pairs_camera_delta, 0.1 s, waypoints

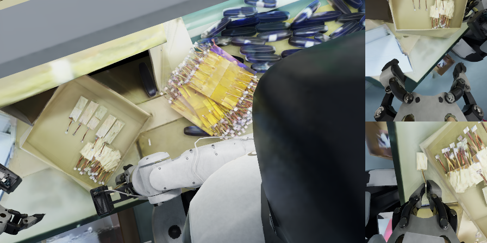R -161 171 1054, -46 20 87, -33 -94 4, 3. L -375 181 865, 21 -20 96, 86 51 -8, 120. Camera 1076, 0 -17 -99

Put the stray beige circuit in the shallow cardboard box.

R: position x=+2 y=+0 z=+0 rotation rx=+0.1 ry=-1.6 rz=-10.9 grip=-3 | L: position x=+1 y=+0 z=+1 rotation rx=+0.4 ry=-0.6 rz=-0.3 grip=+1
